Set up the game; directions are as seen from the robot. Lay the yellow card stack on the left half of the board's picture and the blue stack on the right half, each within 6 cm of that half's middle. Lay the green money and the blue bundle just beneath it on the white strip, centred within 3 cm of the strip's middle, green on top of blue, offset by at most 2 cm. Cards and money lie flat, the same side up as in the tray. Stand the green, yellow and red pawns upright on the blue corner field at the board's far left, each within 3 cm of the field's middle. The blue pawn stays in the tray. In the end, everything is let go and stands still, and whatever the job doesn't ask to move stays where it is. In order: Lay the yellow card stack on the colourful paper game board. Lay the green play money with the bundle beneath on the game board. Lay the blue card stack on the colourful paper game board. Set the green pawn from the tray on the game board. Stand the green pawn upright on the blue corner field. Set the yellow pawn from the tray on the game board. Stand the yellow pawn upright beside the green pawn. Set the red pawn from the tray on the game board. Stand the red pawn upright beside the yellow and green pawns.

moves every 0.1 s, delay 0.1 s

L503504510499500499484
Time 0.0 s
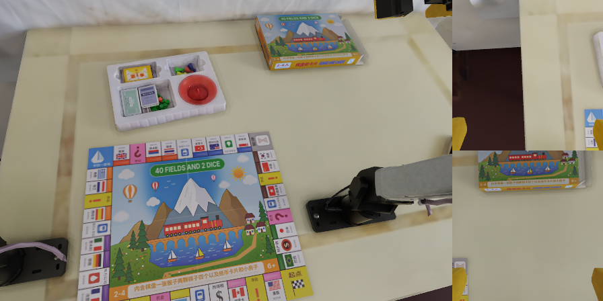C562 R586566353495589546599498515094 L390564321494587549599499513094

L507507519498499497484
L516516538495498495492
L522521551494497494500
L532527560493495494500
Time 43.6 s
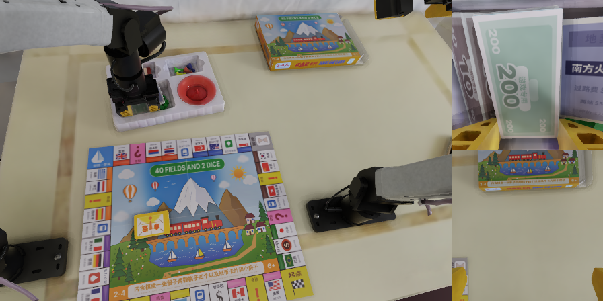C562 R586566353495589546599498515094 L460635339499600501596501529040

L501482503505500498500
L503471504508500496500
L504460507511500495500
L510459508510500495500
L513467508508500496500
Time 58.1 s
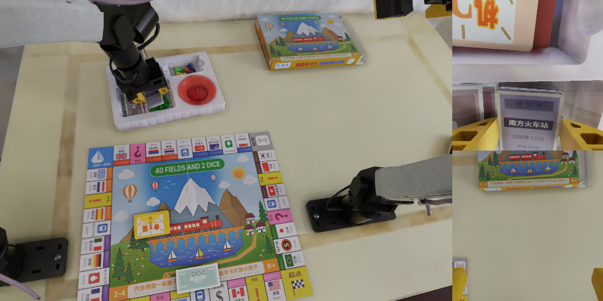C562 R586566353495589546599498515094 L466634352518597516591477535043

L499500500500500500492
L499500501500500500495
L500500500500500500495
L501489502503500499506
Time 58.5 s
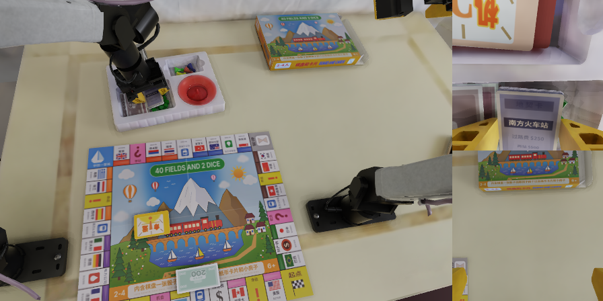C562 R586566353495589546599498515094 L466634352518597516591477535042

L502478504505500497500
L502470505507500497500
L503462506509500496500
L503464507509500496500
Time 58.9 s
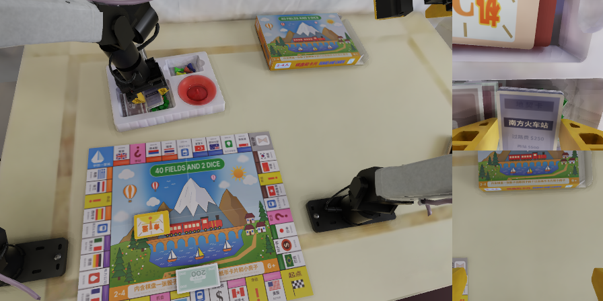C562 R586566353495589546599498515094 L466633352518597517591477535042

L503468507508500496500
L502475506506500497500
L502479505505500497500
L503479505506500497500
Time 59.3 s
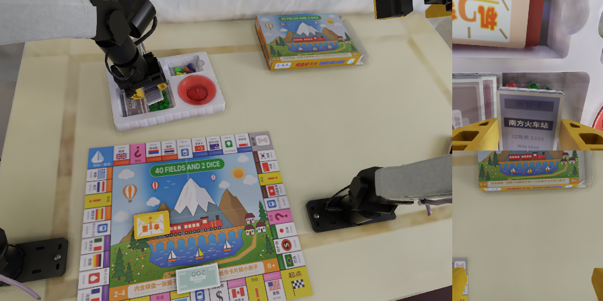C562 R586566353495589546599498515094 L466630352519596519591475534042

L503479505506500497500
L503481505505500498500
L502486505504500498500
L501493504
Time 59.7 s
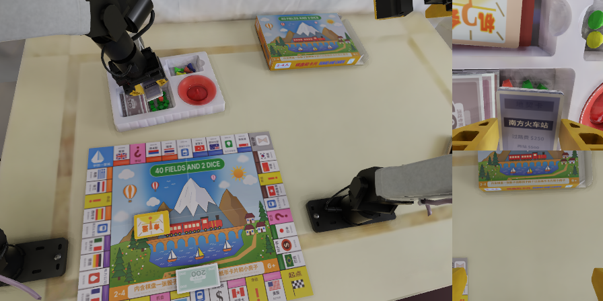C562 R586566353495589546599498515094 L466626353521595523590472533042

L501496503
L502497503
L502497502
L501497502
L501497502
L501498502
L501498502
L501498502
L501498502
L500499501
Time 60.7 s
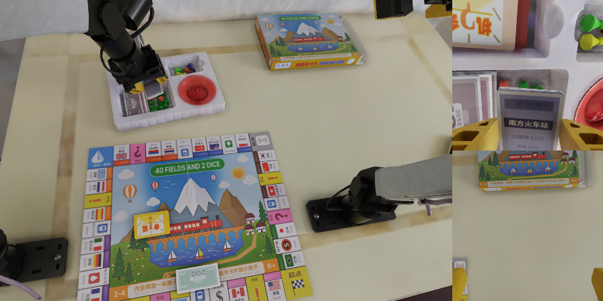C562 R586566353495589546599498515094 L466625353522595524590471533042

hold
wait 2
L508498494498501501500
L517496488497502502500
L532493475495502503500
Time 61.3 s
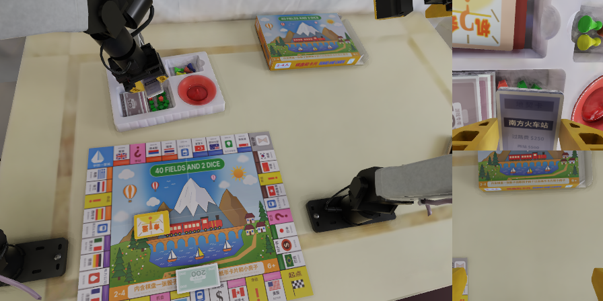C562 R586566353495589546599498515094 L467624353522595524590471533042

L546494463494502504500
L554498451492502506500
L554502446492501508500
L551509442493499511500
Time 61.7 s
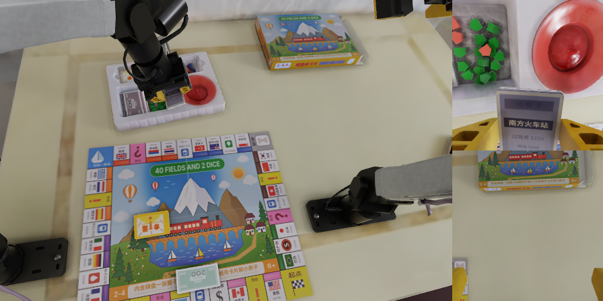C562 R586566353495589546599498515094 L484618339522596516593474526042

L548516440493498513500
L542522436494498515500
L538522435495498515500
L532521433497498515500
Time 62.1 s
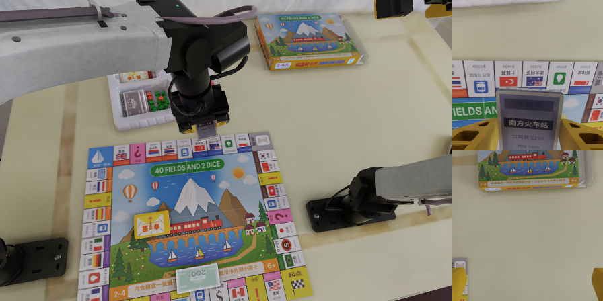C562 R586566353495589546599498515094 L502617317515599508596484521042

L530521432499498515500
L523527432501498516500
L519532434502498515500
L509538450503497514500
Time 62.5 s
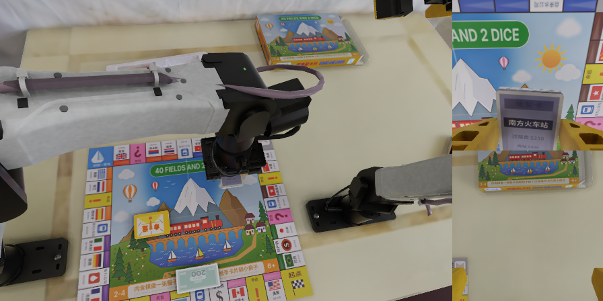C562 R586566353495589546599498515094 L513618294507600505598493516042

L503541465503496512500
L497543485504495510500
L493546497503495509500
L488544501503496510500
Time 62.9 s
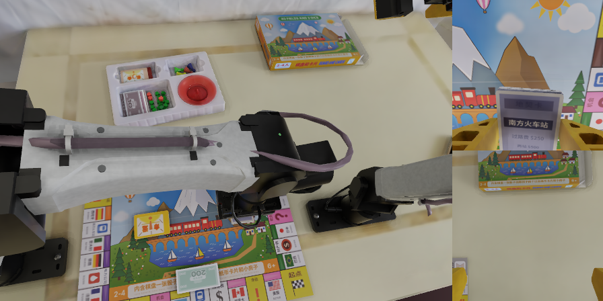C562 R586566353495589546599498515094 L519625279502600506599497515042

L484541500502497511500
L485536500502498510500
L486534500502498509500
L486531500502498509500
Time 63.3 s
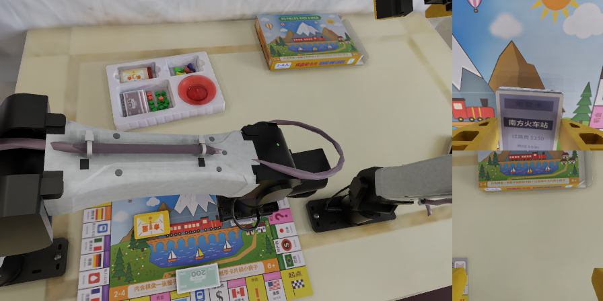C562 R586566353495589546599498515094 L519630279501600507599498517042

L485529499501498510500
L485527500501499510500
L486526500501499509500
L486525500502499509500
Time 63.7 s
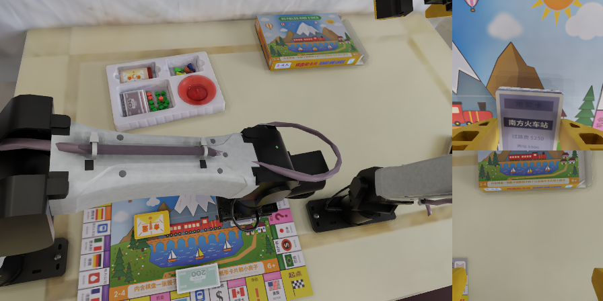C562 R586566353495589546599498515094 L519631279501600507599498517042

L486525500502498509500
L488521499501499508500
L493512499501499505500
L497503499
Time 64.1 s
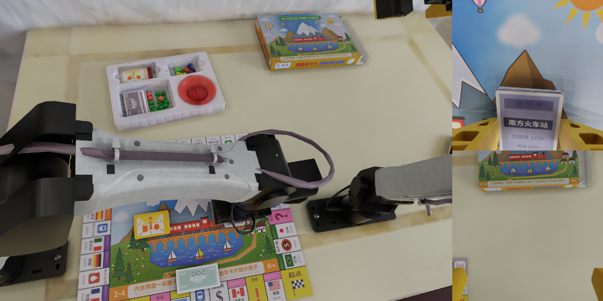C562 R586566353495589546599498515094 L516637279494600507598504518042

hold
hold
hold
hold
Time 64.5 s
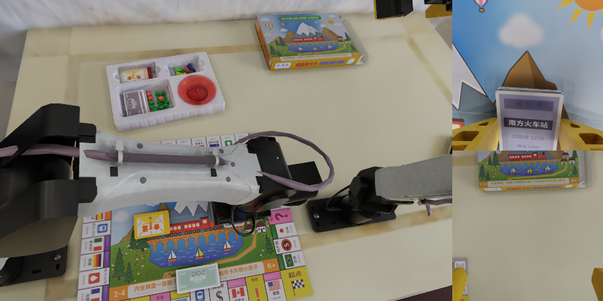C562 R586566353495589546599498515094 L516638279493599508598505518042

L500500500500500500514
L500500500500500500514
L500500500500500500509
hold
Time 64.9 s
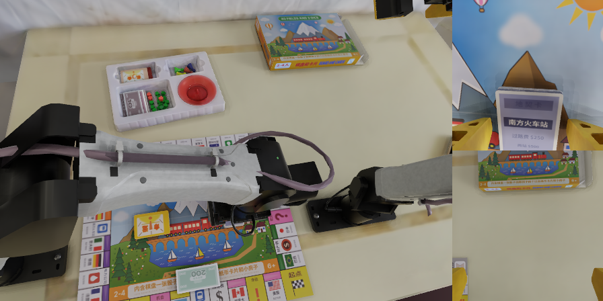C562 R586566353495589546599498515094 L516638279493599508598505518055

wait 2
L504481501501500495500
L507461502502500489500
R494503508500498500460 L506443505503502485500
R487505516500497501460 L504428509503505481500
R473512530499494501460 L489427519502512482500
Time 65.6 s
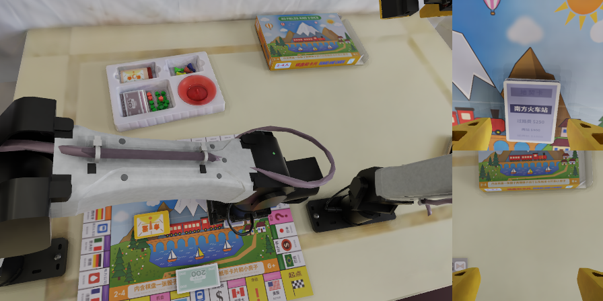C562 R586566353495589546599498515073 L516634279496600509598502518055

R462518540498493502475 L473435527501518485500
R450523546498492502487 L452444536502527487500
R443524547499491502500 L440448536503535486500
R437525543499491502500 L430453529505543487500
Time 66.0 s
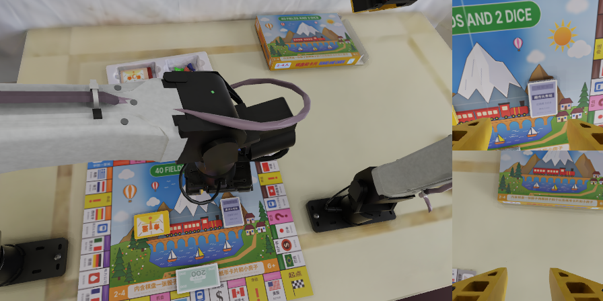C562 R571574367487590543596500528030 L505613289513599511599487504055

R435527539499492502500 L427458522508548486500
R433529532499493502500 L428470511512551487469
R431531528500493502500 L429478503515553487469
R429532521500493502500 L435488494519554488485
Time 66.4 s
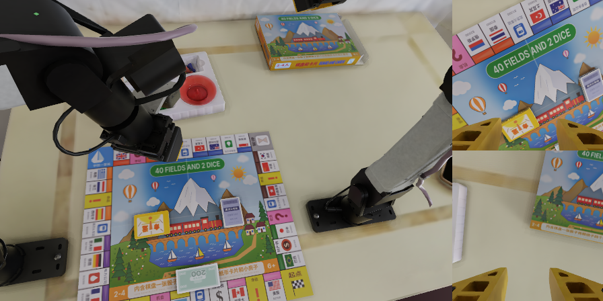C562 R548585379480590539592503540030 L477603297526596511592479467033

R428534516499493501500 L441494488522554488500
R428536509499493501500 L450503482524553490500
R429538506499493501500 L457509480526552491500
R430539499499494501500 L467515480525548492500
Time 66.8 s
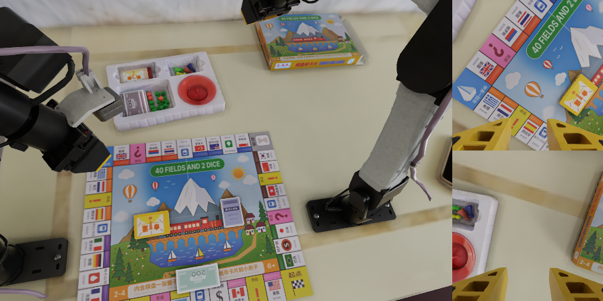C562 R526597383475590535587505549030 L455604295536592513571482432025

R429540496499494501500 L476518482523544493500
R431541491499494501500 L488515486516536494500
R433541489500494501500 L496512490511529495500
R441538486500495501500 L503503494508520495500
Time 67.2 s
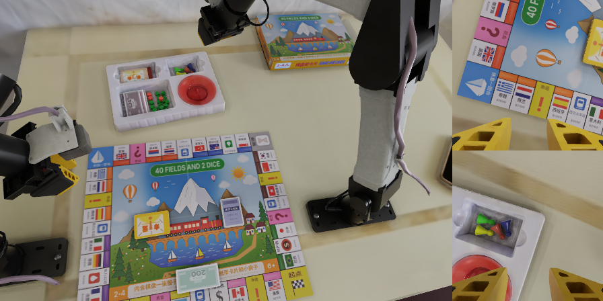C562 R499613380470591529580507559030 L442613289544589513538495408025

R448534485500496501500 L506497497506513494500
R462524489500498501500 L507493500505508494500
R472517494500499501500 L506493501504505494500
R484507500 L506493501503504494500
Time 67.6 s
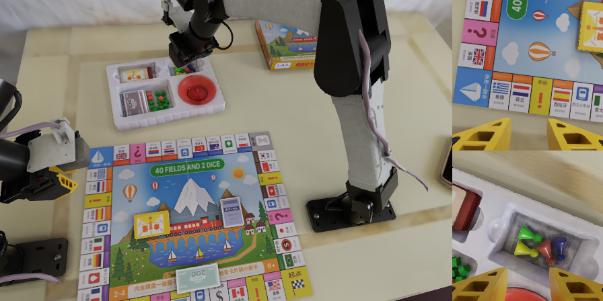C562 R483625374468591525576509565030 L441615288545589511527498404025

R491502504 L506493501503503494500
R494500504 L506494500502502495500
R494500504 L504496500501501497500
R494500504 L502498500
